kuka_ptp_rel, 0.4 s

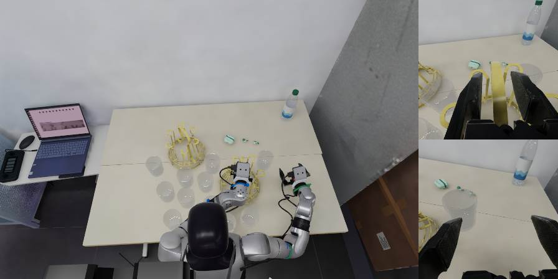R joints -6 -53 -31 6 32 27 37, 337 -373 146, 95 11 -30, 15 -98 12, 82. L joints -65 -26 -32 8 -42 49 72, 338 -153 214, 94 -21 -27, -22 -97 -1, 32. Camera -129 -6 1128, 55 -1 -83, -6 -100 -3

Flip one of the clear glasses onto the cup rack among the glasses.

R: PTP_REL {A1 -7.96, A2 -10.94, A3 5.04, A4 -2.41, A5 4.60, A6 9.36, A7 8.01}
L: PTP_REL {A1 -6.80, A2 -2.42, A3 7.27, A4 -1.75, A5 -3.65, A6 7.05, A7 4.85}
L: GRIP(36.3)
